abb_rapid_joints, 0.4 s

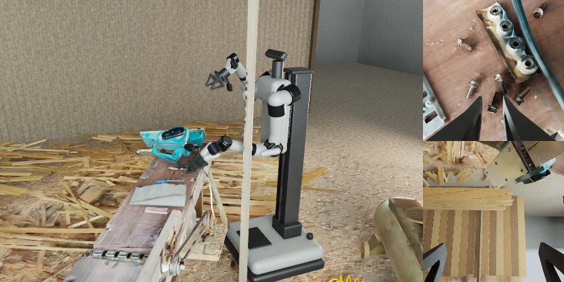R joints 40 70 119 -142 15 -69 -81, 282 -252 372, 80 0 -60, -1 100 -2, 89. L joints 14 -3 -4 -121 -60 32 -79, 515 95 19, 45 -51 -73, -82 -57 -11, 21. Camera 982 1775 818, -31 -89 -34, -94 33 0
T_ROB_R: MoveAbsJ [40.2,70.3,118.9,-142.0,15.1,-69.4,-80.6], vmax, fine, tool0;
T_ROB_R: g_MoveTo 89.4;
T_ROB_L: MoveAbsJ [14.0,-3.5,-3.7,-121.0,-59.8,31.7,-78.8], vmax, fine, tool0;
T_ROB_L: g_MoveTo 21.1;

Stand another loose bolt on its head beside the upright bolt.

T_ROB_L: MoveAbsJ [13.9,-3.5,-3.5,-120.0,-59.7,31.5,-78.5], vmax, fine, tool0;
T_ROB_L: g_MoveTo 22.2;
